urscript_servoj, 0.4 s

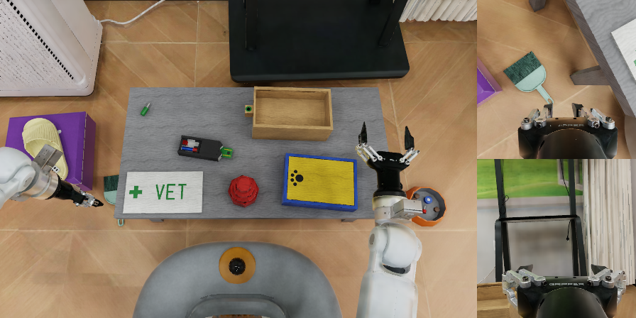R joints -85 85 49 108 13 0 -11, 517 -368 447, 99 -10 1, -10 -99 -5, 101. L joints -8 -19 82 -79 -67 40 33, 380 415 221, 0 -27 -96, -48 -84 24, 35. Camera 155 -4 1198, 34 0 -94, -1 -100 0
servoj([-1.4764, 1.4805, 0.8479, 1.8871, 0.2335, -0.0064, -0.1842]) # right
rq_move(0) # right
servoj([-0.1409, -0.3324, 1.4257, -1.3866, -1.1641, 0.7050, 0.5718]) # left
rq_move(166) # left

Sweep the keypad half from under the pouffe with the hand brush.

servoj([-0.0896, -0.3488, 1.4912, -1.4094, -1.4658, 0.6264, 0.2390]) # left
rq_move(165) # left
